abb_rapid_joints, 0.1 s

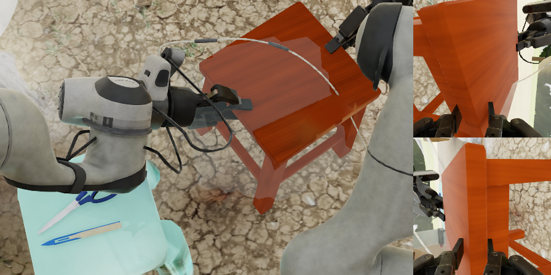R joints -33 45 -11 -85 36 70 -67, 457 -425 334, -23 87 -45, 11 -43 -89, 35. L joints 34 39 -67 -134 -67 152 49, 397 -200 333, -15 -88 -44, -7 -44 90, 37. Camera -53 36 1432, 35 -13 -93, -35 -94 0
T_ROB_R: MoveAbsJ [-33.1,45.2,-10.6,-84.6,36.1,70.3,-67.1], vmax, fine, tool0;
T_ROB_R: g_MoveTo 34.8;
T_ROB_L: MoveAbsJ [34.3,39.5,-66.7,-134.1,-67.4,151.6,49.1], vmax, fine, tool0;
T_ROB_L: g_MoveTo 37.3;

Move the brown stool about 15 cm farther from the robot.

T_ROB_R: MoveAbsJ [-33.1,46.4,-10.4,-83.3,36.1,69.8,-67.0], vmax, fine, tool0;
T_ROB_R: g_MoveTo 0.1;
T_ROB_L: MoveAbsJ [32.6,41.8,-65.0,-132.7,-67.3,152.4,51.0], vmax, fine, tool0;
T_ROB_L: g_MoveTo 0.0;
